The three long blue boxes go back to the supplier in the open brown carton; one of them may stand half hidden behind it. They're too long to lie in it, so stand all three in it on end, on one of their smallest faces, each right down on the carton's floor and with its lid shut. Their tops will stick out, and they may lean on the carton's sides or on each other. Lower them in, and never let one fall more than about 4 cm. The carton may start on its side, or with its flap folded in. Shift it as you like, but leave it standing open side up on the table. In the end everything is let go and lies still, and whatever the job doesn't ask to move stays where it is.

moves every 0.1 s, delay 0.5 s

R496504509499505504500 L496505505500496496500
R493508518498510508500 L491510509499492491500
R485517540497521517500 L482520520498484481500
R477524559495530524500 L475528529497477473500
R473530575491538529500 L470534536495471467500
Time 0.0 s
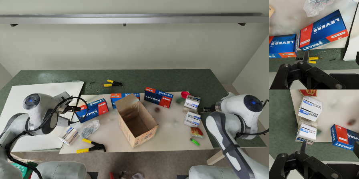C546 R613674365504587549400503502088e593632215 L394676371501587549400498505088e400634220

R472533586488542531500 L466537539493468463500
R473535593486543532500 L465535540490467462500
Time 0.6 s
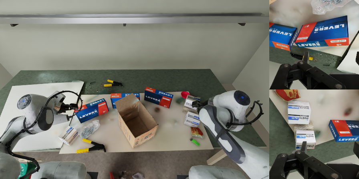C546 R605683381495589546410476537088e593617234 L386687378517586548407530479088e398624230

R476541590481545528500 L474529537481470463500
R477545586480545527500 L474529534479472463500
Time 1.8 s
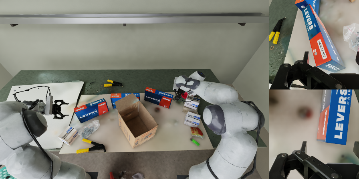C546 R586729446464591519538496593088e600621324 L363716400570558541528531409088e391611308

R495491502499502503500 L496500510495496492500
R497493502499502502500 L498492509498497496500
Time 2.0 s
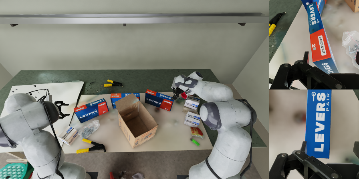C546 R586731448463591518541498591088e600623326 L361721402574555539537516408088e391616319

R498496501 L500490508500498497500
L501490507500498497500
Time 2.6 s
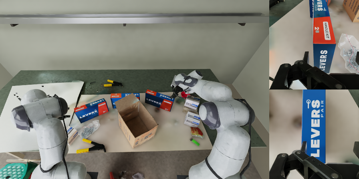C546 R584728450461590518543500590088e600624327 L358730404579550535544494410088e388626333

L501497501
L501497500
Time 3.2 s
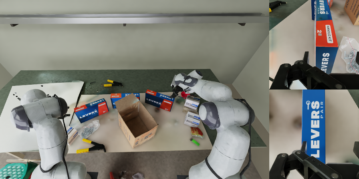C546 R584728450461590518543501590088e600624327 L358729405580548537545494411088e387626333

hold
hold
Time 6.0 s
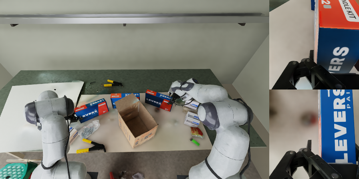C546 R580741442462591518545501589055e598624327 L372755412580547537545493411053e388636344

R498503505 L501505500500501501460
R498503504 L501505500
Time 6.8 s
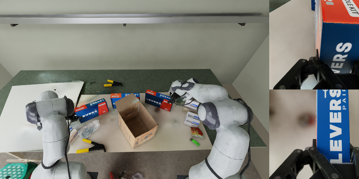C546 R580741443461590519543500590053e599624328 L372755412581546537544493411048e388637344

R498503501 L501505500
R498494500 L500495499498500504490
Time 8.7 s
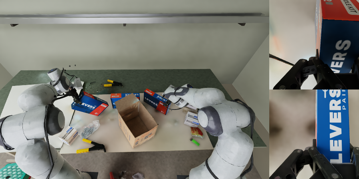C546 R570741434466590529565500576053e593618320 L383709417514599501546494412048e402609306

R513496480499500499515 L537390483504495502490
R520492477 L538395481504495502490
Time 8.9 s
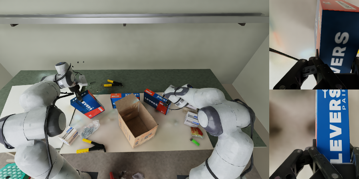C546 R570741434466589529565500576057e593618320 L387696418503600494546493412048e403609305

R532488469 L541401480504495503490
R541485463 L543404479504495503490
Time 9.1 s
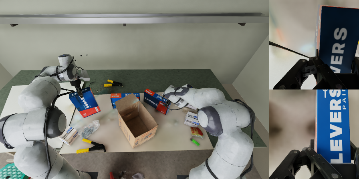C546 R570742433467590529565500576074e593618320 L391686418502600494547494412047e403609304

R538473464 L547408478504495503490
R531461468 L550412478504494503490
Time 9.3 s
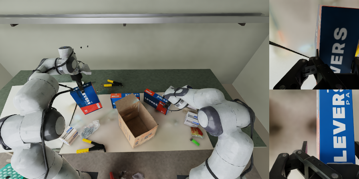C546 R571744432467590529566500575089e594618319 L399672417503600494547493412047e403608303

R518453476501499503500 L554418480504494502490
R510451482502498505500 L559424482505493502490
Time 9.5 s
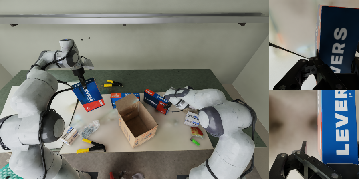C546 R575743428468590529566499575089e595616316 L409658415503600494548493412047e404608302

R505458487506497511500 L565433483505493501490
R501466492510497517500 L569439483505493501490
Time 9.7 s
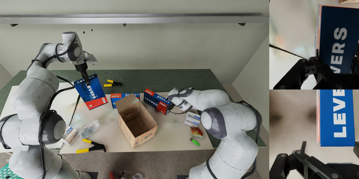C546 R582741423468590529566499575089e596614312 L419648412502600494548494412047e406608302

R501478495515497522500 L572449481505493501490
R500486497518497524500 L573457481505493501490
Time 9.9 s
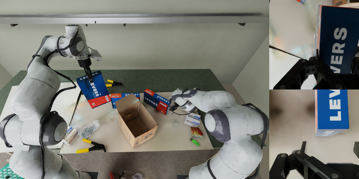C546 R584735421467589530566499575089e596611306 L429639408501600494548494412047e409609304

R499494499520499524500 L573472481505493501490
R497499501521500525500 L572484482505493500490
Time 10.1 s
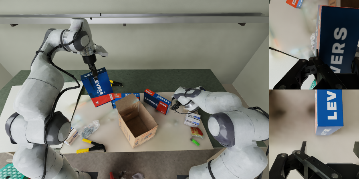C546 R584730420464588532566499575089e597610303 L437634407501600494549495413047e412609306

R497502503517501520500 L563499484506493500490
R498504505514501516500 L553509486506492499490
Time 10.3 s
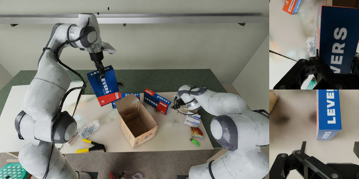C546 R584726420452578540565501576089e597609300 L454629403500600494549495413047e418612310

R499502507508500510500 L538516490506492498490
R498498507505499506500 L524522492506493498490
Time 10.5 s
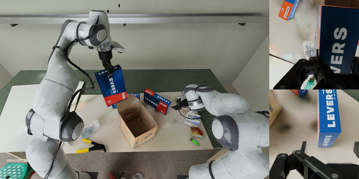C546 R583726419443566549565501576089e599609300 L467628400499600494550496413047e424614313

R499495506503499503500 L508518494505493499490
R499492507502499503500 L498511493505494499490
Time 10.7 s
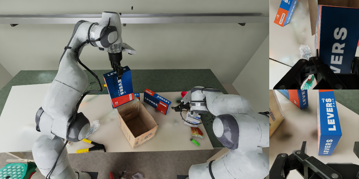C546 R583726419438557554566500575089e600610301 L477631398498600494550496413047e427616313

R500492507502499502500 L487494491506494499490
R500493506502499502500 L481480491507495499490
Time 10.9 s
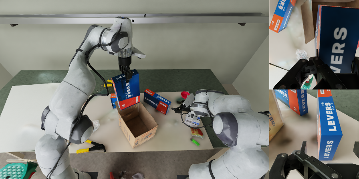C546 R583728419435550557566500575089e601610304 L490639397498600495551496414047e431616312

R501494506 L478470491507495499490
R501496505 L478466492507495498490
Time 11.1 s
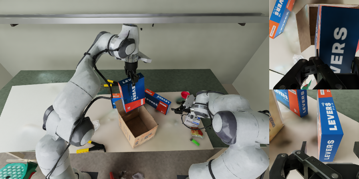C546 R582729419435550558566500575089e601611304 L495645398499600495552496414047e431616311

R501498504 L480466493507495498490
R500500502 L481468495507495499490
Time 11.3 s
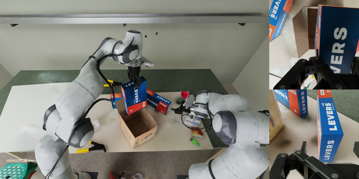C546 R582728419435549558566500575089e601611304 L497652397498600494552496415047e431616310

L483470495506496499490
R499503500 L487474495505497498490
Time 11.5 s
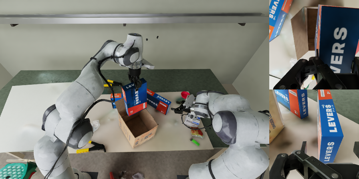C546 R582727419434548558566500575089e601611304 L497652397498600494552496415047e431615310

R499503500 L492479496503499497490
R499503500 L496487498502500498490
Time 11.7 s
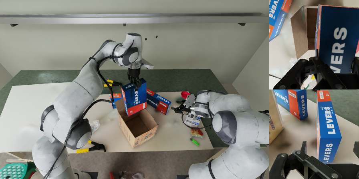C546 R583726420434547558566499575089e601611304 L495651397498600495553497416047e429614308

R499502500 L499494500
L502500502
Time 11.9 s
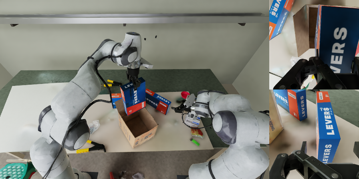C546 R583726420434547558566499575089e601611304 L493649396497600497555499416047e428613307

L504503503
L504503503
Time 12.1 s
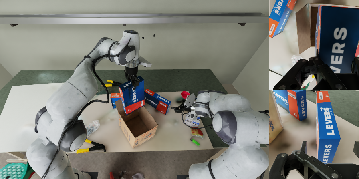C546 R583726420434547558566499575089e601611304 L492645395499600499556500417047e426612306

L502501503
L501500504
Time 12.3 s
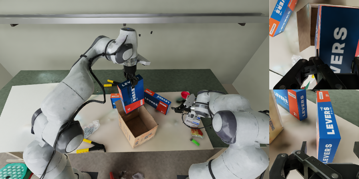C546 R582727420434547558566500575089e601611305 L491643395500600499556499417047e424611305

L501499504
L501499503
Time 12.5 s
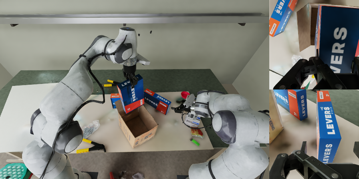C546 R582727420434547558566500575089e601611305 L491643395500600499556499417047e424611304

L500498503
L500498503
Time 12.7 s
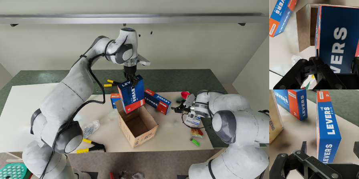C546 R582727420434547558566500575089e601611305 L491644395500600499555499417047e424611305

L500498503
L499499502
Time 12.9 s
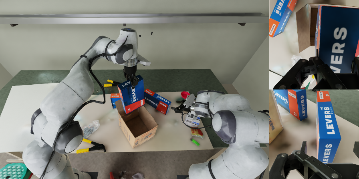C546 R582727420434547558566500575089e601611305 L491644395500600499555499417047e425611305

hold
L498500500
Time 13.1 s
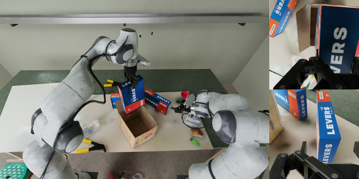C546 R582727420434547558566500575089e601611305 L492644395500600499555500417047e425612305

L497500500
L498500499
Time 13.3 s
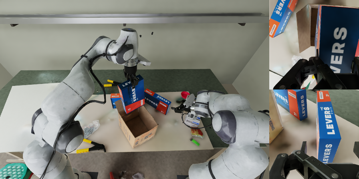C546 R582727420434547558566500575089e601611305 L492644395500600500555500417047e425612305

L498500499
L499500498
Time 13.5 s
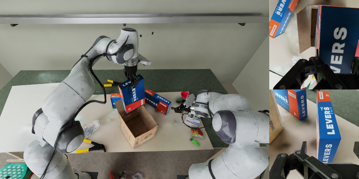C546 R582727420434547558566500575089e601611305 L492644395500600500555500417047e425612305

hold
hold
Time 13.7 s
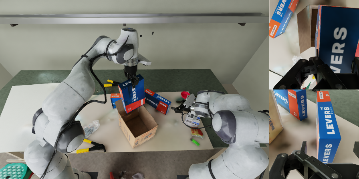C546 R582727420434547558566500575089e601611305 L492644396500600500556500417047e425612305

hold
hold
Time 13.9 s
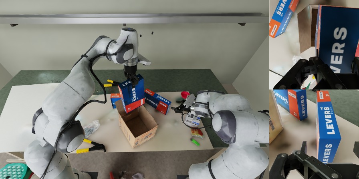C546 R582727420434547558566500575089e601611305 L492644396500600500556500417047e425612305

hold
R497505506 L495504493499499500490
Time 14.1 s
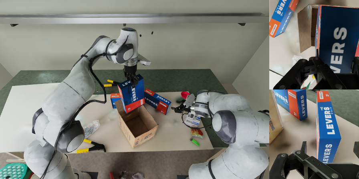C546 R582727420434547558566500575089e601611305 L491644396499600500556500417047e425612305

R493511513 L489507487498497501490
R487530521499501500500 L487519485498497502490
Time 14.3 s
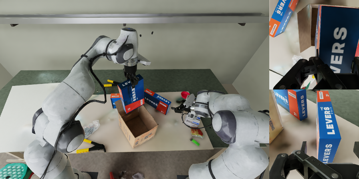C546 R582727420434547558566499575089e601611305 L491644396499600500556500417047e425612305

R482548528 L486530483498497502490
R479562531 L489541485
R478570531 L494547487
R480564529 L498553489
R482556528501503501500 L500556491500499500490
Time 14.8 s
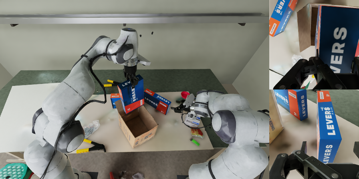C546 R580730422433548557565500576089e601612308 L490646395498600498557500418047e425611305

R485541525501503501500 L501561495499499501490
R487530522501503501500 L501563499499499503490
